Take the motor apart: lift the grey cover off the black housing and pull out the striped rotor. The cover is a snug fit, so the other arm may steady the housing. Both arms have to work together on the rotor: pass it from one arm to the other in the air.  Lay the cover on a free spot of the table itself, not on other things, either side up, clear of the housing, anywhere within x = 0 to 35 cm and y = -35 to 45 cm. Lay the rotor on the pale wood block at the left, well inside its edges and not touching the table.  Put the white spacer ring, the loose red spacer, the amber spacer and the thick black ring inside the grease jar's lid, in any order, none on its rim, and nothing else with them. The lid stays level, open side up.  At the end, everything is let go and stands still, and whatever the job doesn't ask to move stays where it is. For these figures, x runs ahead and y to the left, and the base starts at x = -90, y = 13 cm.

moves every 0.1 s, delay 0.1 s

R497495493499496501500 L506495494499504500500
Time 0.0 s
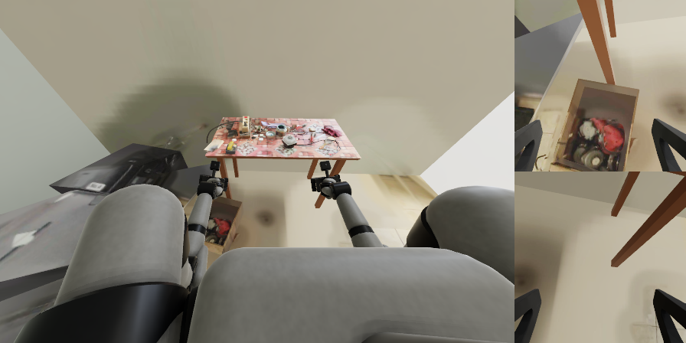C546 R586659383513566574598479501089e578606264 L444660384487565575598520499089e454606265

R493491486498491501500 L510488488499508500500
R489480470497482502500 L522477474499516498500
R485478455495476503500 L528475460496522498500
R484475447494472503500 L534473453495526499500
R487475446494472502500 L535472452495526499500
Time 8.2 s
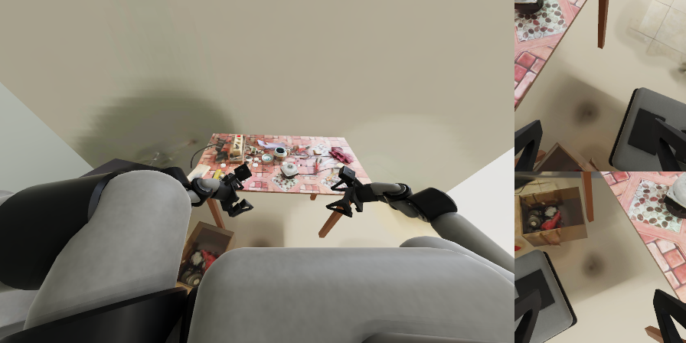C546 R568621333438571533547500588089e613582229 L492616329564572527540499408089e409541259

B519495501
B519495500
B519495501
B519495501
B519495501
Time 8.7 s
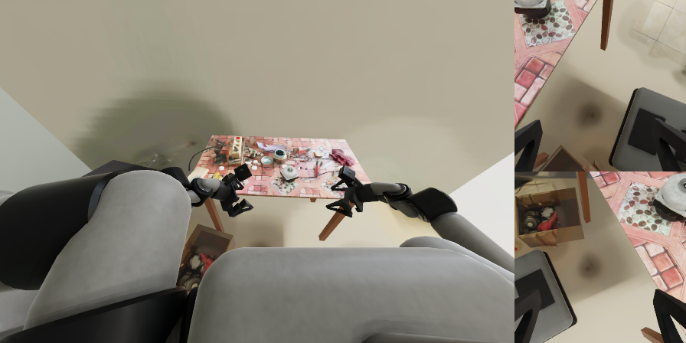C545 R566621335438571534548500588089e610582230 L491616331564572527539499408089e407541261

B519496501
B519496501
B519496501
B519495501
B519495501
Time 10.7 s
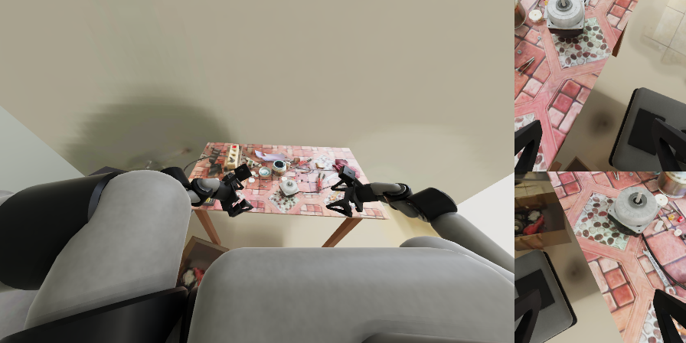C546 R566620335438571534548500588089e610581230 L491614331564572527539499408089e407539261

B519496501
B519496501
B519495501
B519495501
B519495501
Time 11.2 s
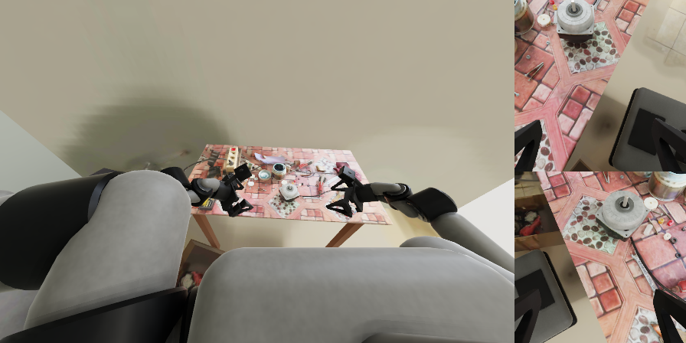C546 R573617335437571533547500588089e619578231 L498612331564572528541499409089e415537260

B519495501
B519495501
B519495501
B519495501
B518496500
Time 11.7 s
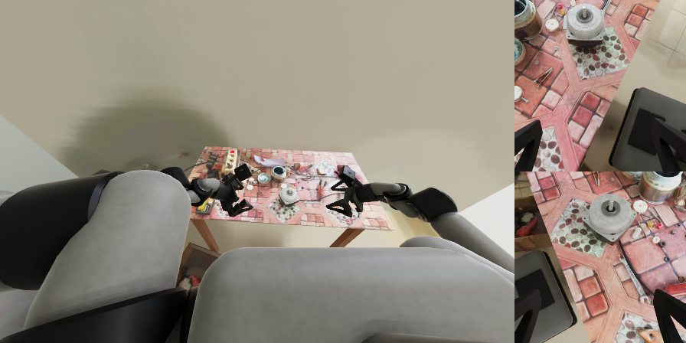C546 R569621332437571533547500588089e615582228 L494615328564572528541499409089e411540256

B518496501
B518496501
B519495501
B519495501
B519495501
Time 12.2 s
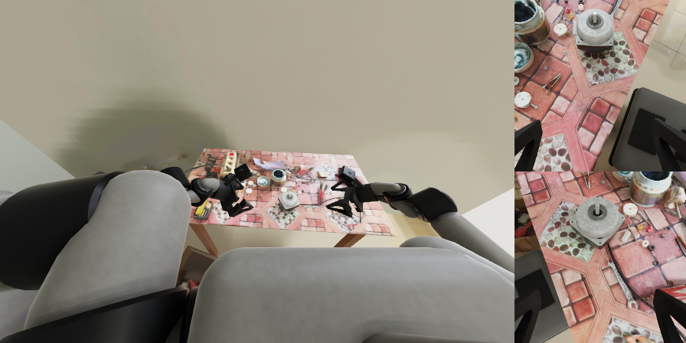C546 R565624330438571534548500588089e609586225 L490619326564572527540499408089e406544256

B519495501
B519495501
B519495501
B519495501
B519495501
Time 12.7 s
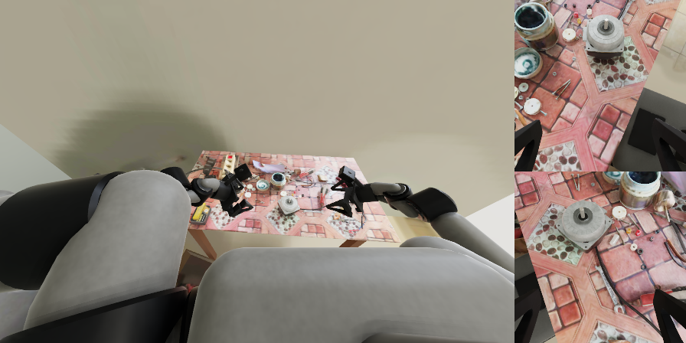C546 R571617331438571534548500588089e615578226 L495612327564572527539499408089e412537257

B519496501
B519496501
B519496501
B519495501
B519495501
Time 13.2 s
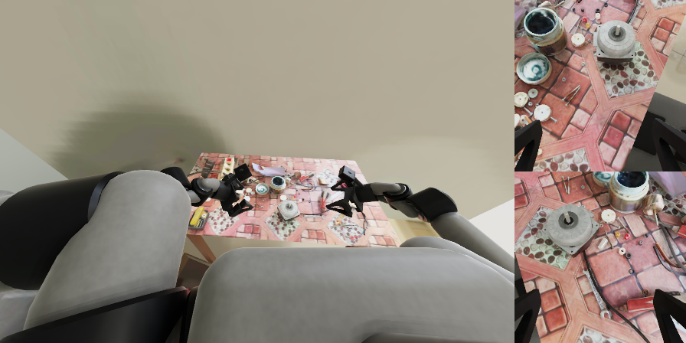C546 R568622332438571534548500588089e612584227 L492617328564572527539499408089e409542258

B519495501
B514496500
B509497500
hold
hold
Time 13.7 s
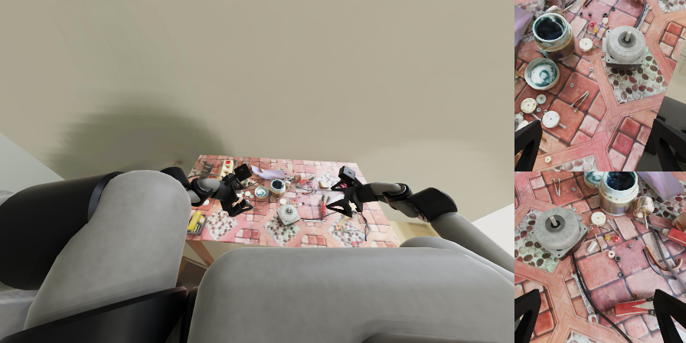C546 R568620333438571534548500588089e611581228 L492614330564572527539499408089e408540260

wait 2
R495503501501496501500 L506502500
R491507502501491503500 L512505499501500499500
R482516502499483507500 L529510499
R478520506500477509500 L541516498501500497500
R474521507501473510500 L554516498501500494500e518554515
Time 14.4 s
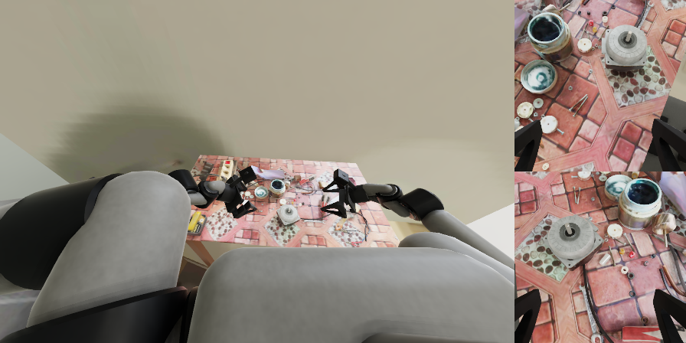C546 R560624332426564522531503595089e613579234 L497618329564572527538501408089e410548261

R477518510503473509500 L555517500502500494500e523548518
R477515514504474509500 L551514505504500496500
R473512517504474512500 L550510510505499495500
R473514511503477512500 L542516502502500496500
R477515507502480510500 L531519503501500497500e522524510
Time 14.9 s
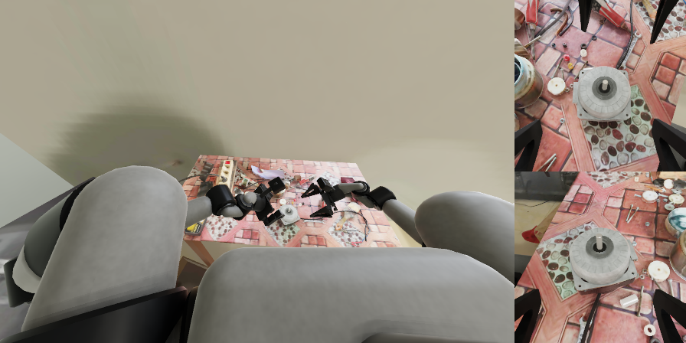C546 R548637334415550483482504598089e609583256 L522627328569567528538500407089e420572267

R485511503501486507500e482502533 L518515505e513511509
R489507502501492505500e492493526 L510508506
R497500504502497502500 L505498508503499499500
R502498506 L503498504
R500499502 L502498503
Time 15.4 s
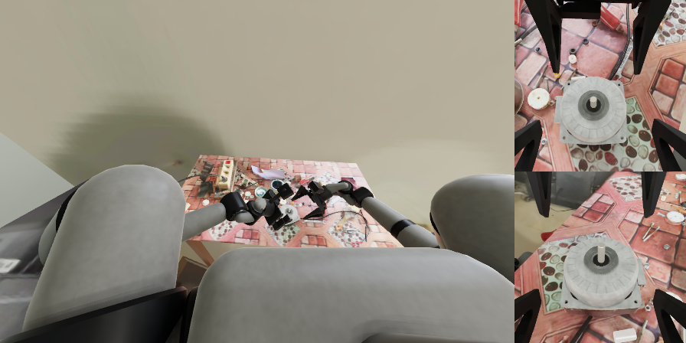C546 R542641334416543467464500593089e600586268 L528634328570566528538499407089e426578270

L501498503
L501498503
L501499502
L501499502
hold
hold
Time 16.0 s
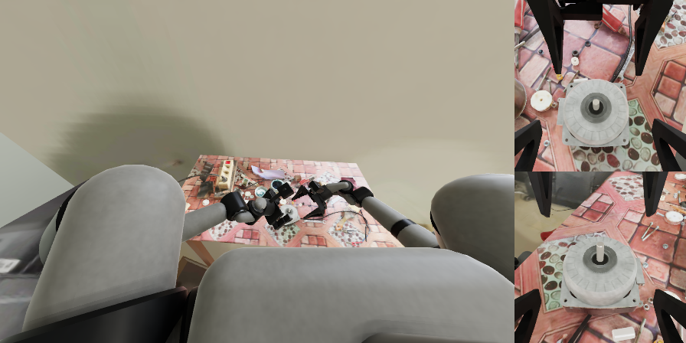C546 R543641334416543467464500593089e599587269 L529634329570565529538500408089e427579270

hold
R499505501 L504505502
R497511501 L507510504
R494519500 L511514506
R492522500500499500500e489498517 L514517504499501498500
R490519499e492494517 L514518501
R488511500 L512517499
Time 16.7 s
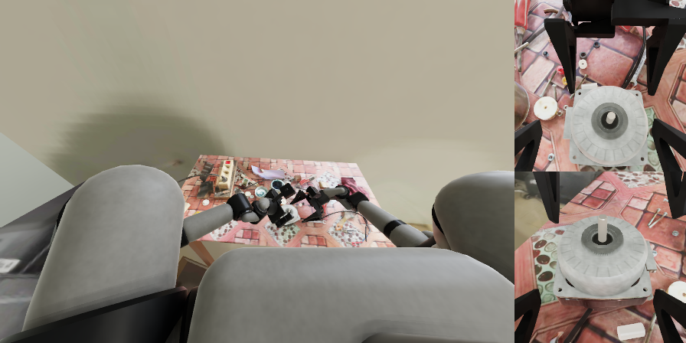C546 R542650333416543467464501593089e597588272 L532640333570565531540502408089e431582271

R488504502 L510512499
R488504499 L507512498
R493504497e499496505 L502511496
R496502498e501494506 L499511494
L497510494498500502500
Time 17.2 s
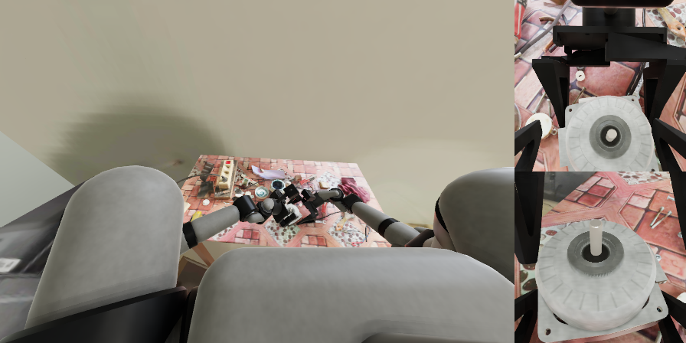C546 R537653332416542466463500593089e595587275 L537642335572562531539501408089e435586272

R501497504 L497510494498500502500
R500498502 L497510493497500502500
L497510493497500502500
L496510493497500502500
L496510493497501502500
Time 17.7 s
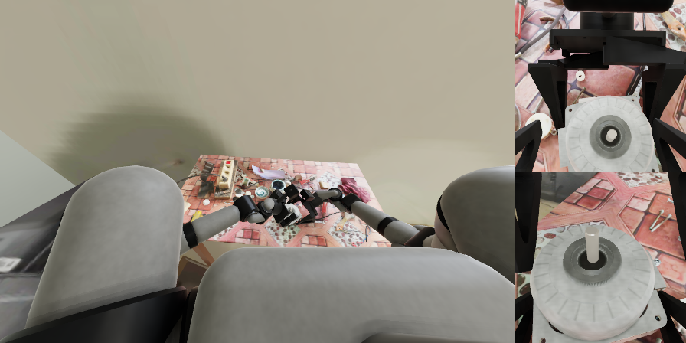C546 R536652333416542467463500593089e595586276 L537642335572562531539501408089e435586272

L497510493497501502500
R505500501 L500504495
R511500501 L503499496
R509500501 L503500493
R505500501e502492507 L503501491
Re501493507 L502502492
L501502493
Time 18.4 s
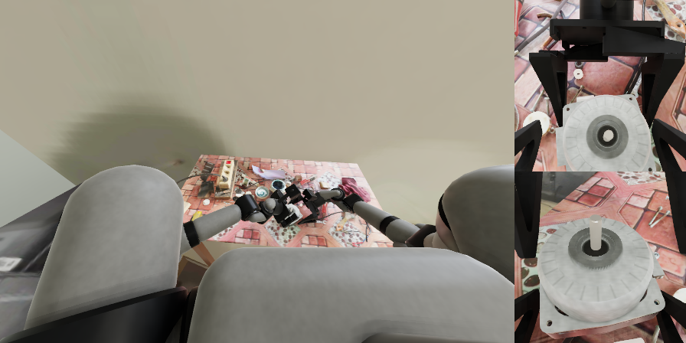C546 R539652333415542467464500593089e595585276 L537642334571564530538501408089e435586273

L500500496
L500500497
L501500497
L500500497
L500500497
L501500498
hold
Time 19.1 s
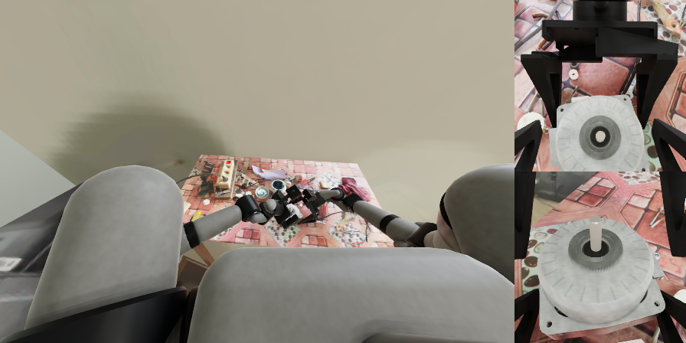C546 R539652333416542467463500593089e595584277 L538642333571564529538500408089e435586272

hold
hold
R501500499499500500465 L500501498500500500460
R501500498499500500465 L500500498500500500460
R501500499500500500479 L501500499500500500460
R501500500500501500482 L501499499500500500460
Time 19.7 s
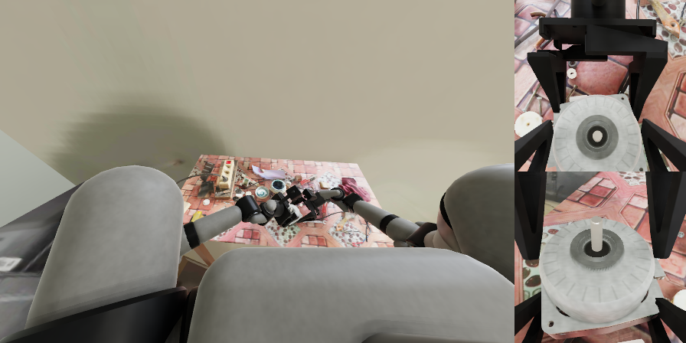C546 R539652333416542466463500593074e595584277 L538642333571564529538500408071e435586272

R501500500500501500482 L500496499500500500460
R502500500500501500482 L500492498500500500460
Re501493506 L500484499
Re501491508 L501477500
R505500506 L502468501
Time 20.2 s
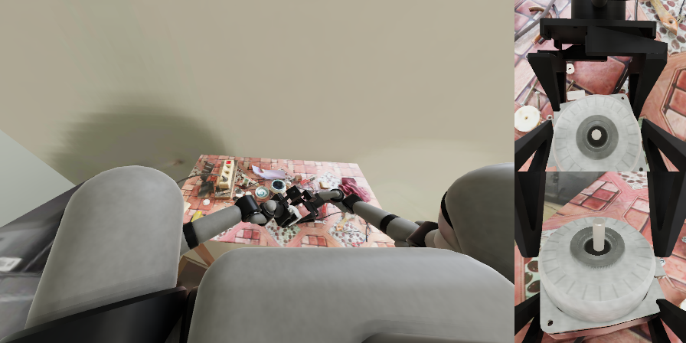C546 R537652331415541466462500593074e595583278 L537641331569566529539499408071e435586272

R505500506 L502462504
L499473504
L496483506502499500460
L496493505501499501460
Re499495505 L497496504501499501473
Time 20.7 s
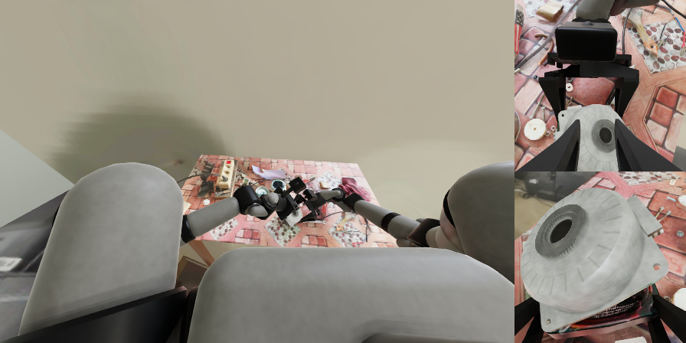C546 R539652333415542467464499593074e596582279 L538629330572564528538498407020e433583274

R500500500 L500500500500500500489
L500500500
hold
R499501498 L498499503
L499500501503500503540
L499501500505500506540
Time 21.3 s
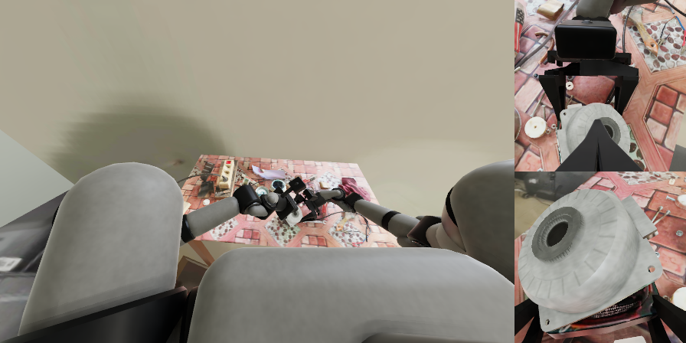C546 R539652333415542467464500593074e596581280 L538629330571565528538498407004e433582274

L500503497510502511540
L501501498514503515540
L503499497516503516540
L504498498517503516536
L503499499515503515519
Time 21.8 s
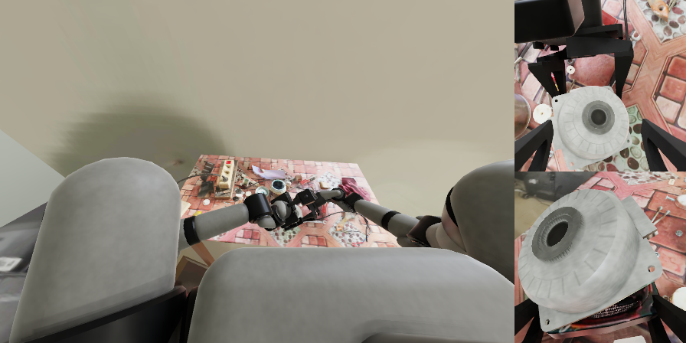C546 R539652333415542467464500593074e596581280 L537633325554574539530526408083e436582277

L502499501513502512507
L501498504510501508500
L501498504506501505500e507508498
L500498505504500503500e504508496
L502499501
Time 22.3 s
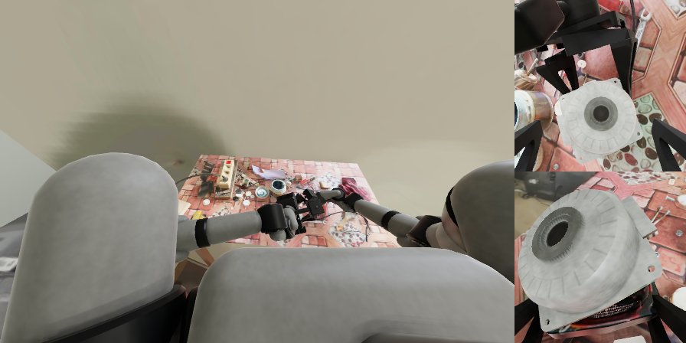C546 R539652333415542467464500593074e596581280 L537633326544575550523544413089e440582280

L502498501
L502498502
L501498502
L501498501
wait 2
L502505503502501498500
L504511504504502496500
L501517505503501497500
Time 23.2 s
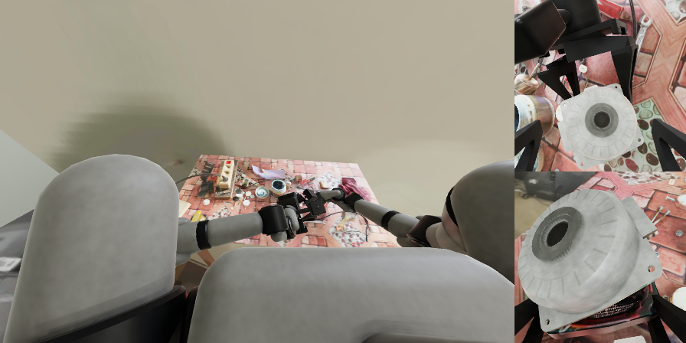C546 R539652333415542467464500593074e596581280 L540633326548572550523545414089e440584278

L499517505502500499500e501510489
L498515506e502511489
L499514504
L499512503
L500509506
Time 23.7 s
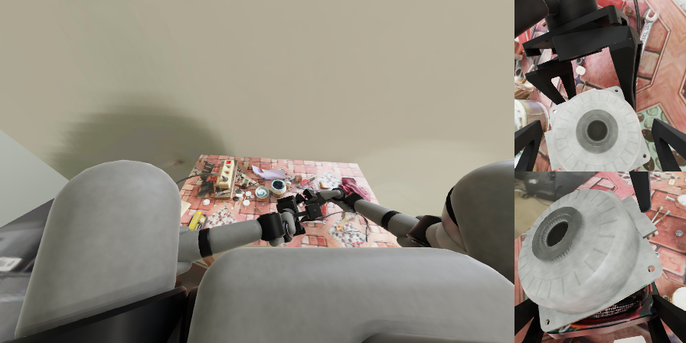C546 R539652333415542467464500593074e596581280 L539640328548571552524546415089e441587276

L500505505
L500503502
hold
hold
hold
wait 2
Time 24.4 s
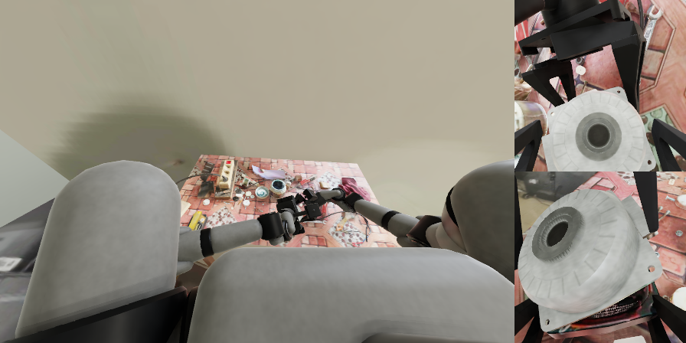C546 R539652333415542467464500593074e596581280 L540641329548570552524546415089e442588276

hold
hold
L499501500500500500460
L499502499500500500460
L499502499500500500460
L498502500500500500460
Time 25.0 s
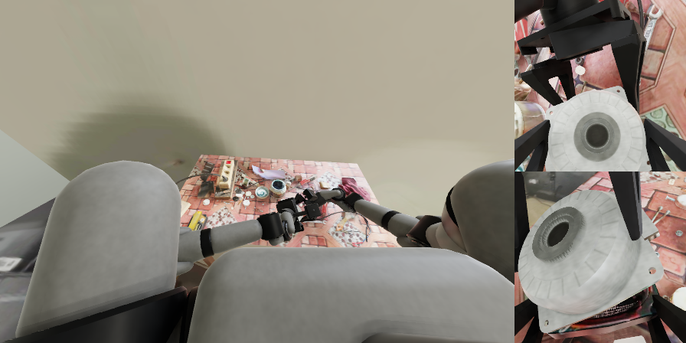C546 R539652333415542467464500593074e596581280 L540641329549570552524547415074e442588276

L499497500500500500460
L499493499499500501460
L498484499
L498478498e494497498
Re500494505 L497480498494500493490e488497493
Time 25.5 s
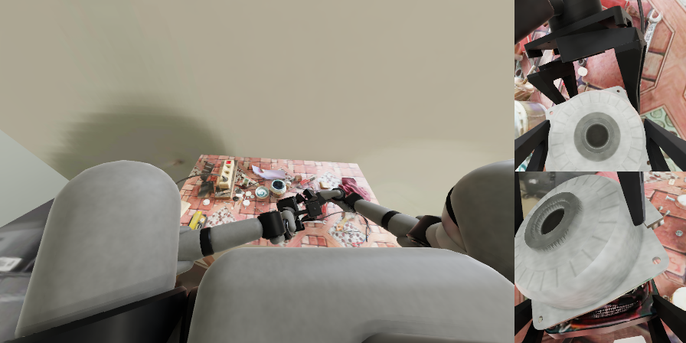C546 R539652333415542467464500593074e596581280 L540636329549571551523545414074e440587275

Re499494506 L494488499487500488490
L491494496482500485490
R501499502 L493492493480500483490
L494493492482500485490
L495495493485500487490
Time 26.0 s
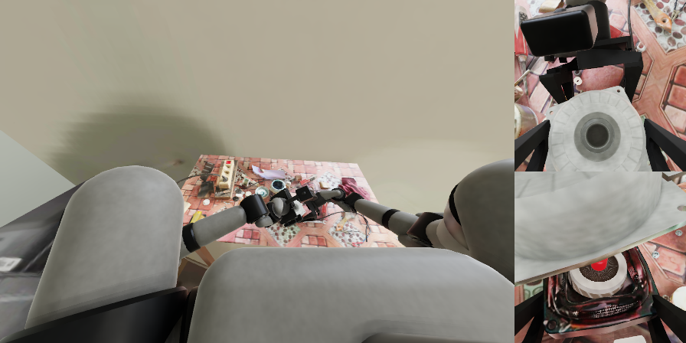C546 R539652333415542468464500593074e595580281 L537631329566568532532513406074e434586271

L497496493489501491490
L498497495493501495490e493492501
L500497496497500497490e495493504
L499498500
hold
